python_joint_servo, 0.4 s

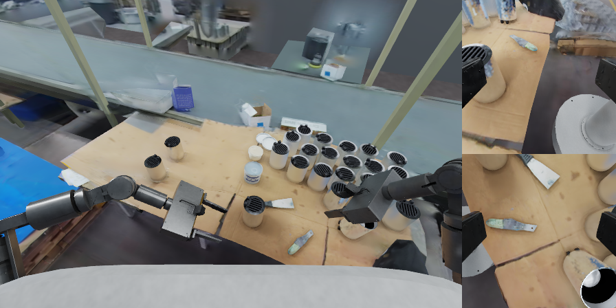R joints 121 -63 -90 -110 51 114 -22, 415 -342 234, 31 31 -90, 71 -71 0, 94. L joints -115 -66 157 -99 -82 43 60, 366 39 186, -16 -87 -47, -98 18 0, 94. Torso joints 357. Base. Head 0 48. Camera 60 1 875, 67 0 -75, 0 -100 0
right.servo_j([2.108, -1.097, -1.574, -1.927, 0.885, 1.997, -0.387])
right.gripper.move(0.094)
left.servo_j([-2.006, -1.159, 2.746, -1.728, -1.425, 0.753, 1.039])
left.gripper.move(0.094)
torso.move(0.357)
base.move(0.000, 0.000, 0.000)
head.move(0.000, 0.838)

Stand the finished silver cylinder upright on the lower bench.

base.move(0.019, -0.007, 0.012)
